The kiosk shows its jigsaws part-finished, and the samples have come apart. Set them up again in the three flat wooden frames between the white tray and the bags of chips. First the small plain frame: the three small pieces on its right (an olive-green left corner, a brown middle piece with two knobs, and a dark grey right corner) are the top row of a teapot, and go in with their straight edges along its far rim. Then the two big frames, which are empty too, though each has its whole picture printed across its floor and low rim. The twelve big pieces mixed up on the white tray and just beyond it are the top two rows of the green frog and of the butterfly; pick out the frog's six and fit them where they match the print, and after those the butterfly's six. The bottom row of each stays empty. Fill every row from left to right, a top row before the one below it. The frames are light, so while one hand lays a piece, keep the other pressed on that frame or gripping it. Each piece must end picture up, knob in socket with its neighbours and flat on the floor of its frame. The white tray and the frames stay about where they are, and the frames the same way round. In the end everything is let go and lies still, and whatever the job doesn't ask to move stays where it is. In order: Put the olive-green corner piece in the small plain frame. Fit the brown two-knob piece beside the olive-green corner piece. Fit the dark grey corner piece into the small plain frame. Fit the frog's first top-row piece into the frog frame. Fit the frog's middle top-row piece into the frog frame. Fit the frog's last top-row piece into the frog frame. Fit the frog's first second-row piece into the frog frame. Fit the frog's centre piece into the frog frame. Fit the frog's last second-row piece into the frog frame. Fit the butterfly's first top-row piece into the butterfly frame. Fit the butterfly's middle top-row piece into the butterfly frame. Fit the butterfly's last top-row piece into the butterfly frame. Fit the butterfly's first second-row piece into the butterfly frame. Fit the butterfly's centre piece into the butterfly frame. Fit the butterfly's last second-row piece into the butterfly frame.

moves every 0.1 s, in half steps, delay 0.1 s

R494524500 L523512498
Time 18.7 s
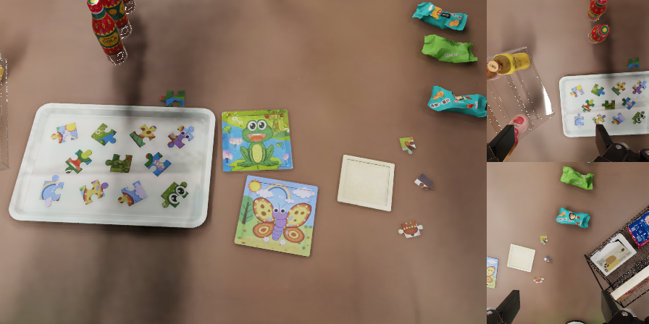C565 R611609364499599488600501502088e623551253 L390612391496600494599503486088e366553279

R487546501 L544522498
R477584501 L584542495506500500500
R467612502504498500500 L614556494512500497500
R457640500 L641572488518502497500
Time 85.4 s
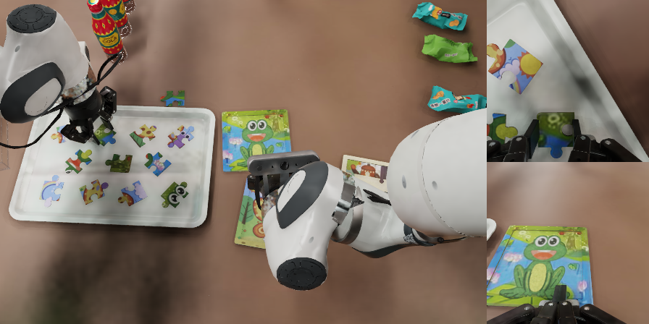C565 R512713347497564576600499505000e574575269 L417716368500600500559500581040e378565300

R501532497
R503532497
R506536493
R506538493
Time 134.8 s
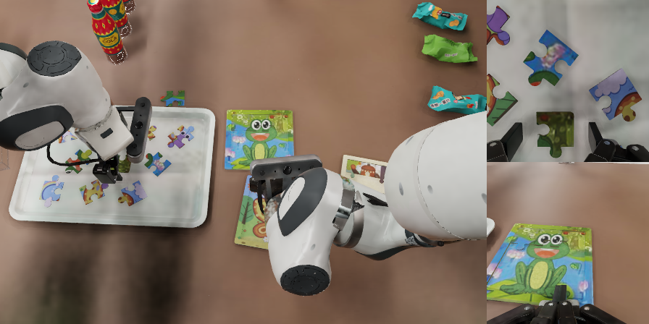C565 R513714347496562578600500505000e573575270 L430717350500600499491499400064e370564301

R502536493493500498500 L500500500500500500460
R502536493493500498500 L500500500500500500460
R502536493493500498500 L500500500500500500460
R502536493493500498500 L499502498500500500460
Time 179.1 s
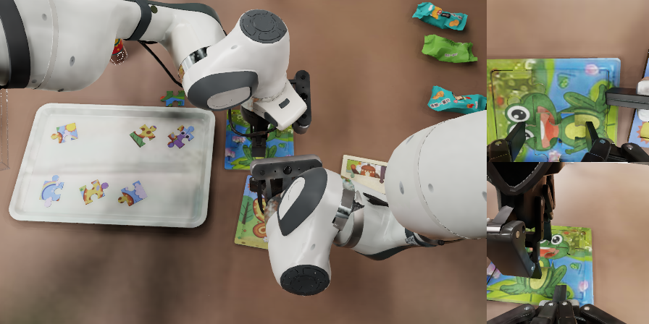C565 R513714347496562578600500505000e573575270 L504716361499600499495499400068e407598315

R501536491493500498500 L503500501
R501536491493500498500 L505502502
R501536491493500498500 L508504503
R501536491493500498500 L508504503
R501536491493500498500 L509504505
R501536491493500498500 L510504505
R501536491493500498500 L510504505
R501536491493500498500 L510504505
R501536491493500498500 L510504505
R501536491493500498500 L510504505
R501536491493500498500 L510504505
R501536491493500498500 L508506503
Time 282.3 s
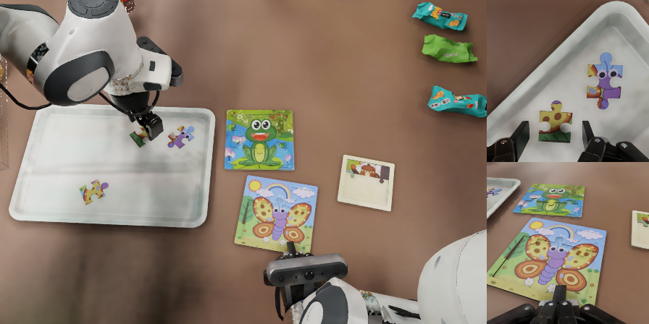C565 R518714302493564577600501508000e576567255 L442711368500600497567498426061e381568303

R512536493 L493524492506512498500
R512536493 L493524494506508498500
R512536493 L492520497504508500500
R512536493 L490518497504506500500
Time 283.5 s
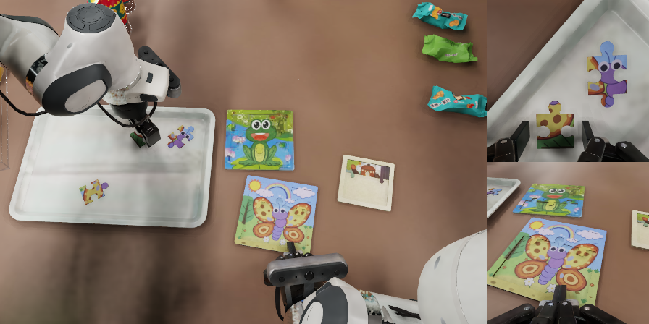C565 R518714302493564577600501508000e576567255 L441716367501600499562499422061e381570305

R512536493 L497496499
R512536493 L497496499
R512536493 L497494499
R512536493 L497494499
R512536493 L497494499
R512536493 L497494499
R512536493 L497496499
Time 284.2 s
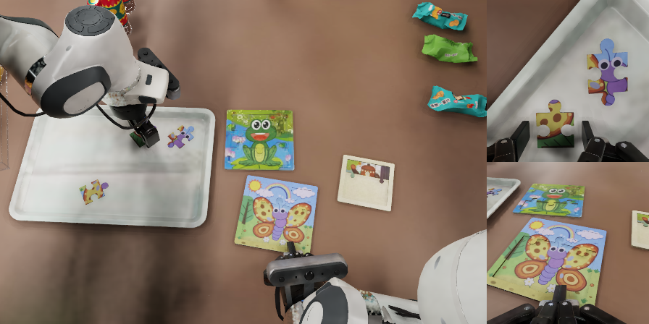C565 R518714302493564577600501508000e576567255 L440716367501600499562499421061e381570305

R512536493
R512536493
R512536493
R512536493
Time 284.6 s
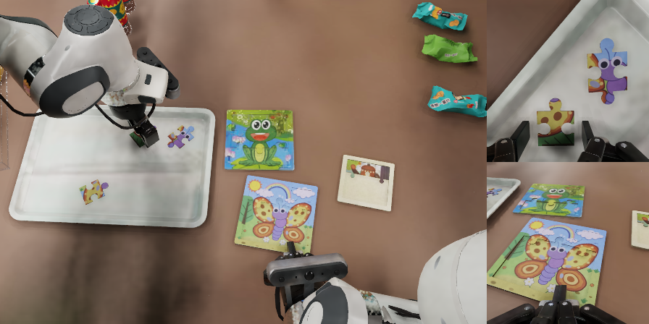C565 R518714302493564577600501508000e576567255 L440716367500600499562499422061e381569305

R512536493
R512536493 L500502500
R512536493 L500504500
R512536493 L500506500
R512536493 L499508498
R512536493 L502508499
R512536493 L502506499
R512536493 L503506501
R512536493 L503506501
R512536493 L503506501
R512536493 L504506500
R512536493 L505506502
R512536493 L505504502
R512536493 L505504502
R512536493 L505504502
R512536493 L505504502
R512536493 L503504503
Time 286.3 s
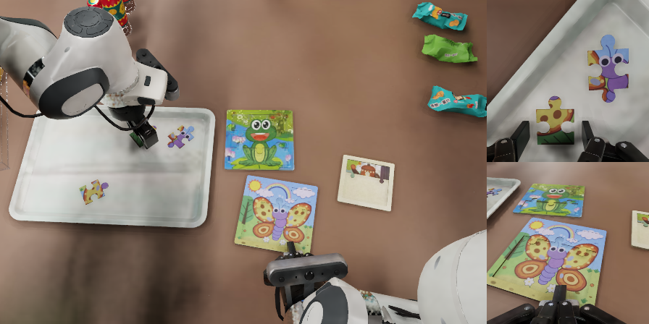C565 R518714302493564577600501508000e576567255 L440717366500600499562499422061e381569305

R512536493 L503502503
R512536493 L501500504
R512536493 L501498504
R512536493 L501498504
R512536493
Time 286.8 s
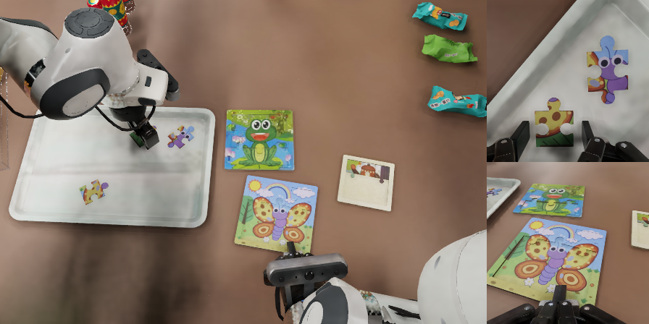C565 R518714302493564577600501508000e576567255 L440717366501600499562499422061e381570305

R512536493
R512536493
R512536493
R512536493 L499500498500500500460
R512536493 L499500498500500500460
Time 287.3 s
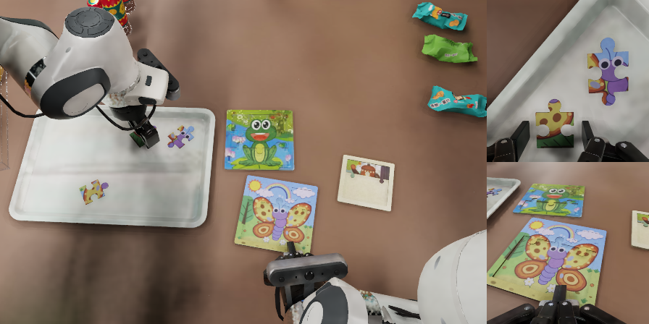C565 R518714302493564577600501508000e576567255 L440717367501600499562499422059e381570305

R512536493 L499500498500500500460
R512536493 L502502495500500500460
R512536493 L505504490498500501460
R512536493 L505504490498500501460
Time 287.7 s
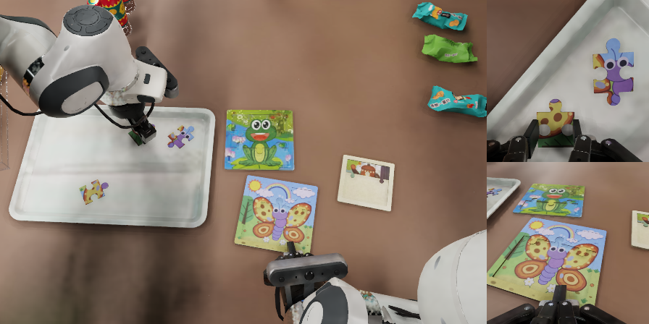C565 R518714302493564577600501508000e576567255 L439717368500600500562500422041e381570305

R512536493 L505504490498500501460
R512536493 L505504490
R512536493 L505504490
R512536493 L505504490
R512536493 L505504490
R512536493 L505504490
R512536493 L513484484
R512536493 L523464476
R512536493 L551450454498512501490
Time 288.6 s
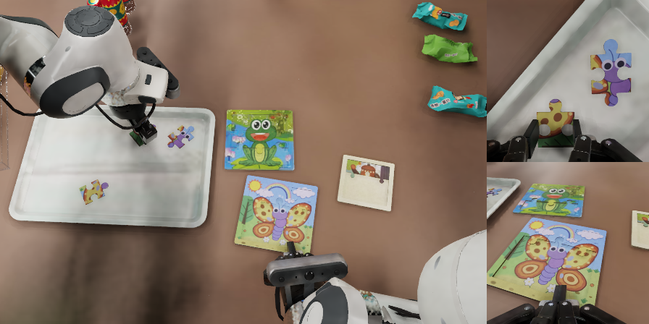C565 R518714302493564577600501508000e576567255 L441716367501600500562500422041e382569305

R512536493 L570436438498522501490
R512536493 L595432418498534501490
R512536493 L610434403499544503490
R512536493 L618446396499550503490
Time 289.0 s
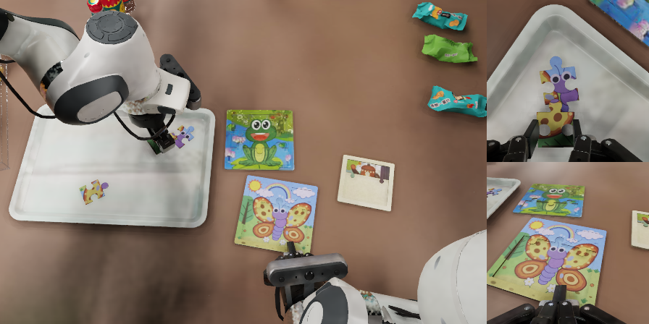C565 R518714302493564577600501508000e576567255 L454711358502600500553499415040e384568302

R512536493 L621458397499554503490
R512536493 L620470401501556502490
R512536493 L620480406501556504490
R512536493 L622492411501558504490
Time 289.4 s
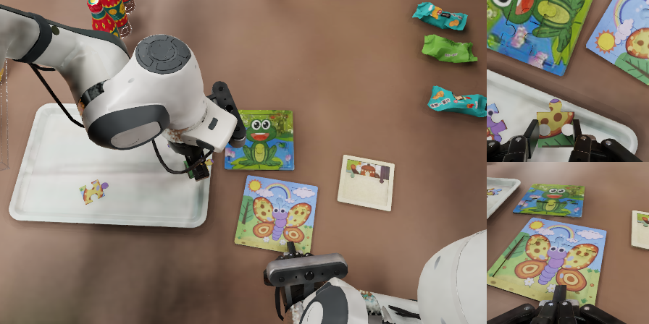C565 R518714302493564577600501508000e576567255 L477705338502600500526500404040e392568297

R512536493 L625504412499558503490
R512536493 L613516428497558503490
R512536493 L601524439497556503490
R512536493 L574530464497550503490
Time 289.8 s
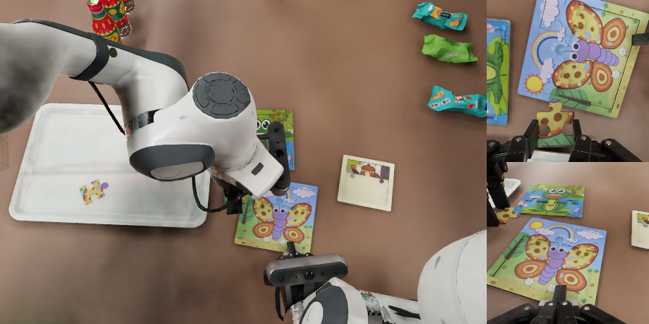C565 R517714302493564577600501508000e576567255 L493706324501600501502501400041e399571296

R512536493 L553532481496544501490
R512536493 L528530500498530501490
R512536493 L513528510498518501490
R512536493 L505520513499510503490
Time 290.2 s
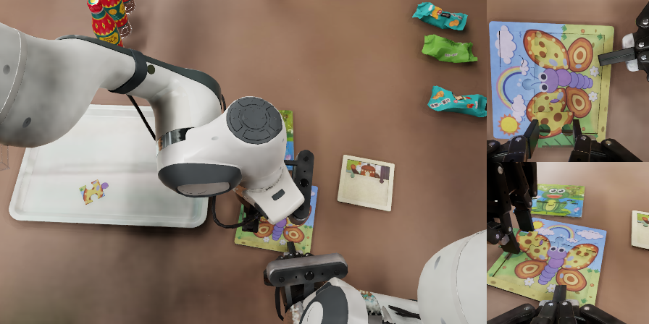C565 R517714302493564577600501508000e576567255 L501711319501600500483500401041e404577298

R512536493 L503516514500508500490
R512536493 L501510514500506500490
R512536493 L501506514
R512536493 L501502514
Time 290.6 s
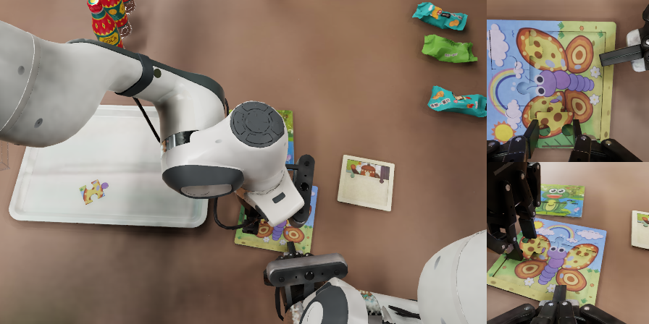C565 R517714302493564577600501508000e576567255 L501714319500600499482499402041e406579300

R512536493 L503498514
R512536493 L503496514
R512536493 L503496514
R512536493 L503496514
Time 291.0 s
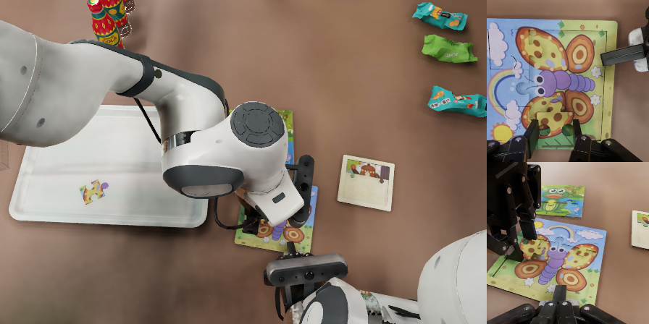C565 R517714302493564577600501508000e576567255 L501715319500600499482499402041e406579300

R512536493 L503496512
R512536493 L500498506
R512536493
R512536493
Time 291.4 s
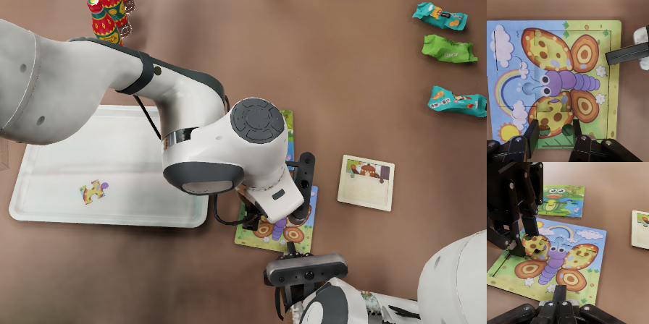C565 R517714302493564577600501508000e576567255 L501714320500600499480499402041e406580301

R512536493
R512536493
R512536493 L500502500
R512536493 L502504499
R512536493 L503506501
R512536493 L505506502
R512536493 L505506502
R512536493 L507506502
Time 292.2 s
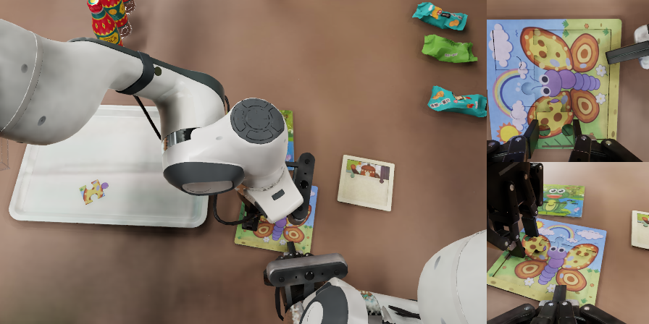C565 R517714302493564577600501508000e576567255 L501715320500600499480499402041e406580301

R512536493 L505504502
R512536493 L505502502
R512536493 L505502502
R512536493 L505502502
R512536493 L503502503
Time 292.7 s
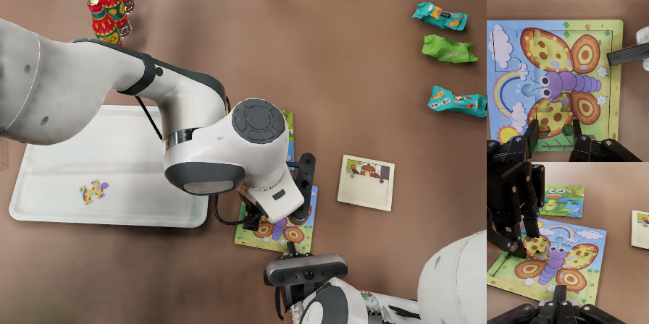C565 R517714302493564577600501508000e576567255 L502715321500600499480499402041e406580301

R512536493
R512536493
R512536493
R512536493
R512536493
R512536493
R512536493
R512536493
R512536493
R512536493 L500498500500500500514
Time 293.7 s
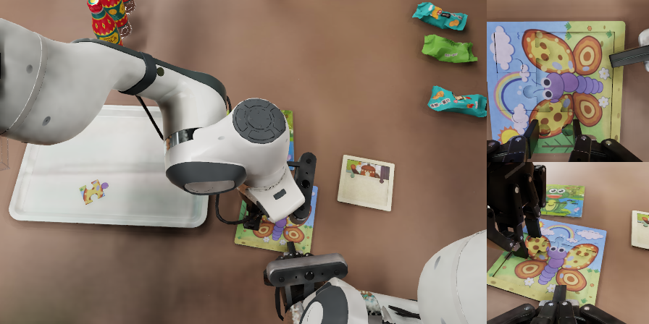C565 R517714302493564577600501508000e576567255 L502716321500600499480499402041e406581301

R512536493 L500500500500500500507
R512536493 L500500500500500500507
R512536493
R512536493
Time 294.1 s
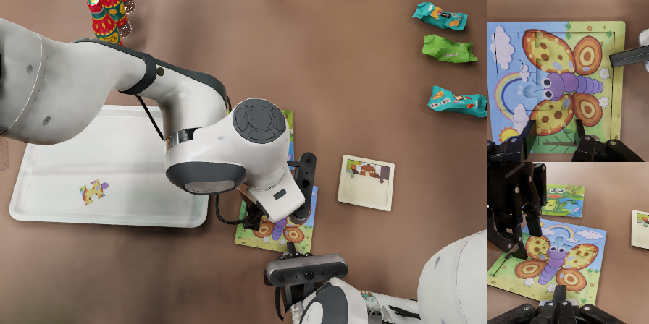C565 R517714302493564577600501508000e576567255 L502715321500600499480499402047e406580301

R512536493
R512536493
R512536493
R512536493
R512536493
R512536493 L492480507
R512536493 L485460517
R512536493 L458446542500486500500
R512536493 L433434565501472502500
R512536493 L399436587499454503500
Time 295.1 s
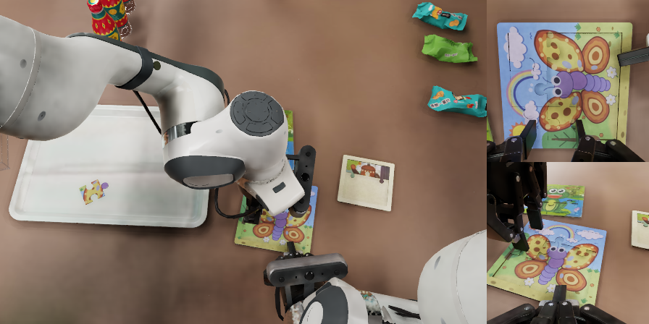C565 R517714302493564577600501508000e576567255 L501712327502600501483501401047e403579301

R512536493 L375442598497440503500
R512536493 L360458602495432504514
R512536493 L356468604495428504514
R512536493 L360482598495426504511
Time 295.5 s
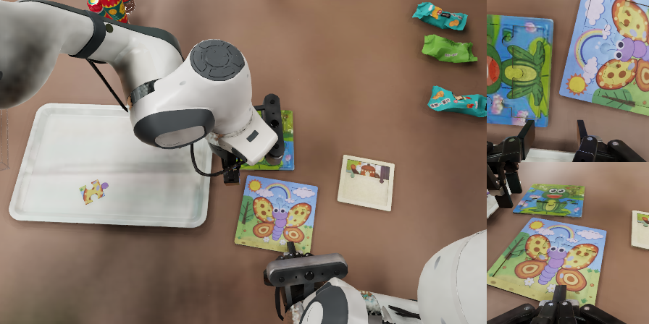C565 R517714302493564577600501508000e576567255 L488706343502600501508501400055e396574302

R512536493 L369492594496426501500
R512536493 L389502578496426501500
R512536493 L405510565497426499500
R512536493 L434518539497434499500
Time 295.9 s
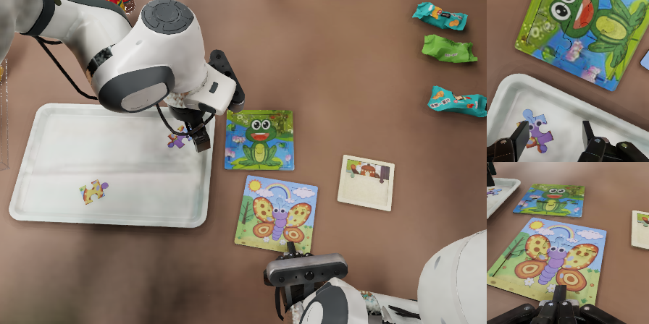C565 R517714302493564577600501508000e576567255 L469707361500600501542501409061e390572304

R512536493 L455522518497442497500
R512536493 L478524498497460497500
R512536493 L493528488497476497500
R512536493 L500526483495486498500
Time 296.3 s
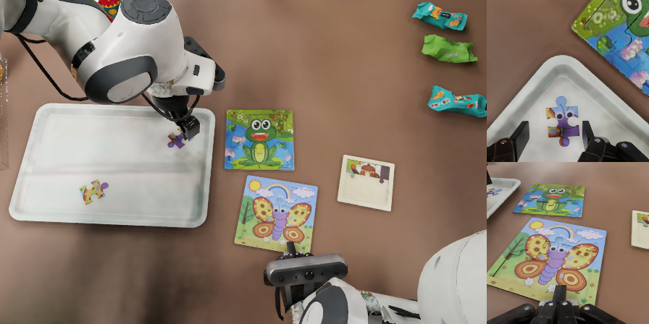C565 R517714302493564577600501508000e576567255 L461710367499600502562502422061e389573305

R512536493 L502524484495490498500
R512536493 L501518487497492497500
R512536493 L501514491497492497500
R512536493 L501508491497492499500
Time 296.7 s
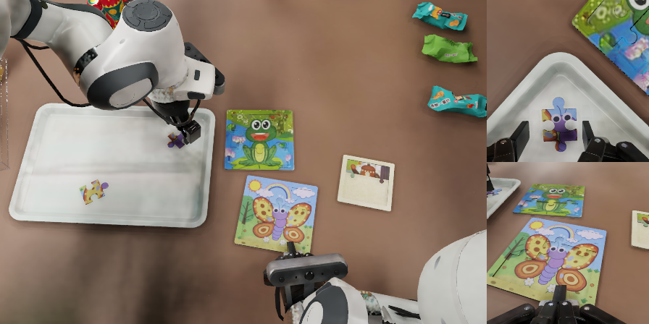C565 R517714302493564577600501508000e576567255 L462713366500600501564501423061e390574306

R512536493 L501504491497494499500
R512536493 L501502491497494499500
R512536493 L501500491497494499500
R512536493 L501500491497494499500
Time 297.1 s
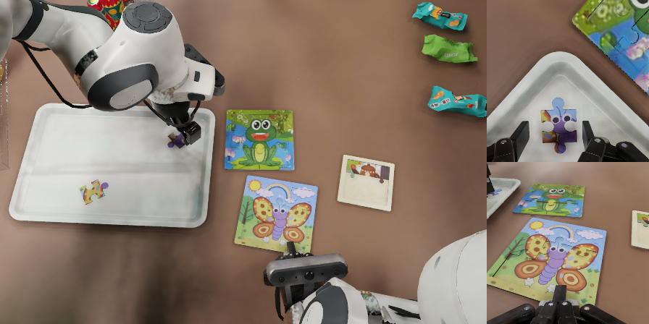C565 R517714302493564577600501508000e576567255 L462714366500600500564501423061e390574307

R512536493 L501500491497494499500
R512536493 L500500494
R512536493 L500500494
R512536493 L499500496
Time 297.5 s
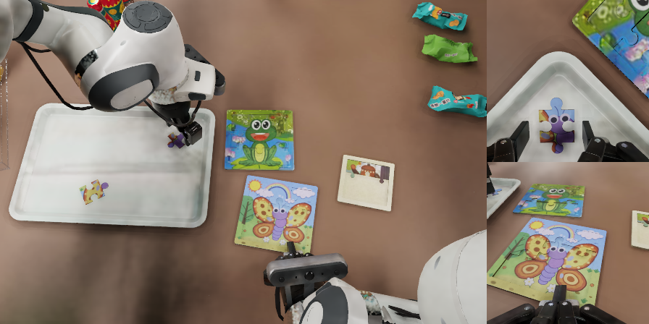C565 R517714302493564577600501508000e576567255 L462714366500600500566500425061e390574307

R512536493 L497500497
R512536493
R512536493
R512536493
R512536493
R512536493
R512536493 L500502500
R512536493 L503506501
R512536493 L503510501
R512536493 L503514503
R512536493 L503518503
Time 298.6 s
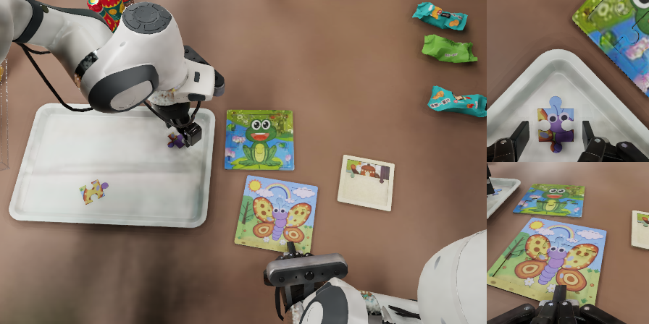C565 R517714302493564577600501508000e576567255 L462715365500600499566499425061e390575307

R512536493 L503520503
R512536493 L503516501
R512536493 L500512500
R512536493 L500510500
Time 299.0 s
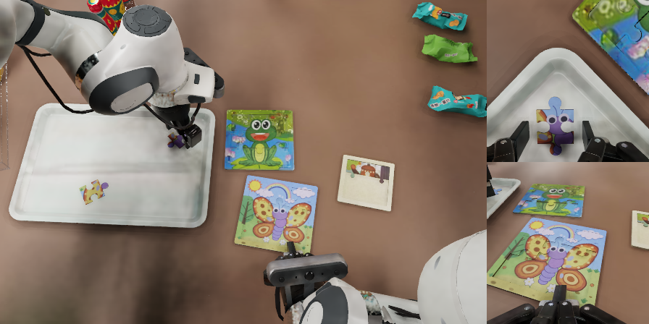C565 R517714302493564577600501508000e576567255 L461716365500600499566499425061e391575307

R512536493 L501508502
R512536493 L501506502
R512536493 L501506504
R512536493 L501506504
R512536493 L501506504
R512536493 L503506503
R512536493 L503504503
R512536493 L501504504
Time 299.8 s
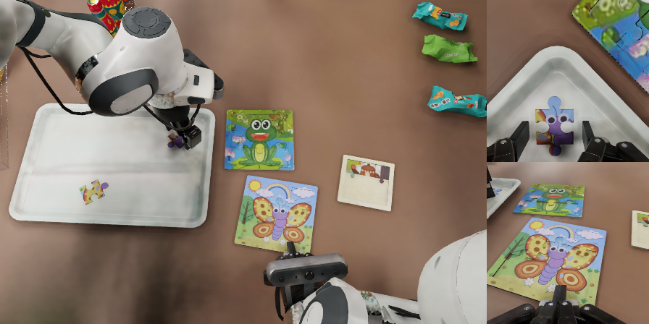C565 R517714302493564577600501508000e576567255 L461717365500600499567499425061e391575307

R512536493 L501502504
R512536493 L501500504
R512536493 L502498506
R512536493 L502498506
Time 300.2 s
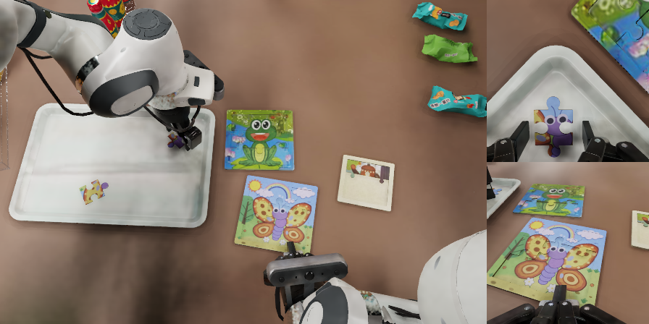C565 R517714302493564577600501508000e576567255 L461717365500600499567499425061e391576307

R512536493 L501498504
R512536493
R512536493
R512536493
